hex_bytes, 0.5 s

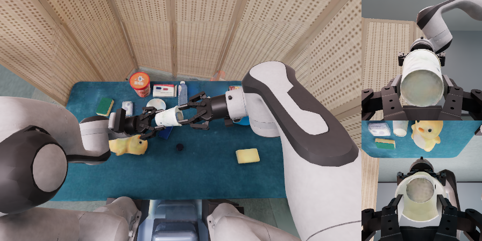R 15 501 224, -90 43 -2, 2 0 -100, 46. L -66 541 221, 91 -42 2, 2 -1 -100, 52. Camera 871, 1 93 37, 100 -1 0

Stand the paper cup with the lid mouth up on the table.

7F96BB74E7178117FE7667FC80B80A7F78007F9D98
